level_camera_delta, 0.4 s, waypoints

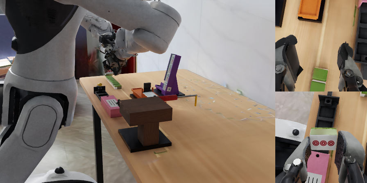R -124 296 1211, -42 64 64, 86 6 50, 35. L -88 304 1364, 42 63 -66, -87 7 -48, 53. Camera 442, 0 31 95, 100 0 0

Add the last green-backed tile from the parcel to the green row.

R514477507528496516465 L486478472472494485502
